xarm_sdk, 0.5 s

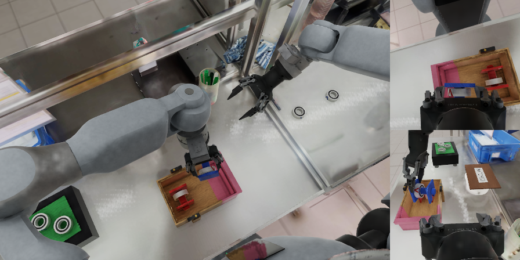R 450 -201 223, -1 77 -64, 100 1 -1, 76. L 311 -41 175, -29 -9 -95, 17 98 -14, 62. Camera 129 85 988, 37 -17 -91, -42 -91 0
right.set_servo_cartesian([450.1, -200.6, 222.9, -179.4, -50.0, 89.8])
right.set_gripper_position(632)
left.set_servo_cartesian([310.6, -41.4, 175.0, -171.5, -15.7, 168.0])
left.set_gripper_position(515)

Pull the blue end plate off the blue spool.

right.set_servo_cartesian([450.0, -200.4, 223.0, -179.5, -50.0, 90.0])
right.set_gripper_position(636)
left.set_servo_cartesian([354.9, -63.3, 164.0, -159.0, 1.0, 143.0])
left.set_gripper_position(376)
